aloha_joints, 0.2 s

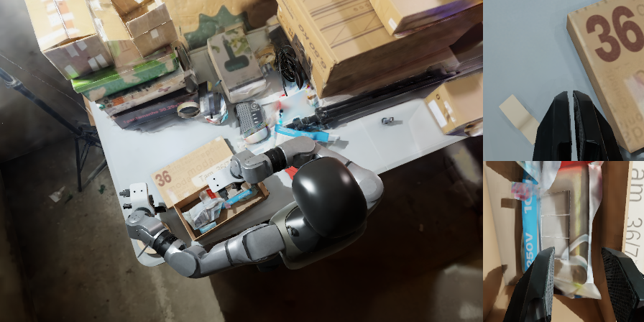R joints -90 11 60 18 23 87 42, 203 138 99, 2 24 -97, 99 11 5, 32. L joints -13 67 5 35 -26 28 -53, 270 392 54, 58 -16 -80, -26 -96 0, 2. Camera 4 187 1072, 25 -10 -96, -39 -92 0
[-0.219, 1.174, 0.090, 0.604, -0.446, 0.486, -0.929, 0.03, -1.575, 0.197, 1.056, 0.307, 0.399, 1.524, 0.735, 0.38]

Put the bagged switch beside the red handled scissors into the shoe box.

[-0.219, 1.174, 0.090, 0.604, -0.446, 0.486, -0.929, 0.03, -1.710, 0.114, 1.022, 0.384, 0.500, 1.459, 0.960, 0.39]
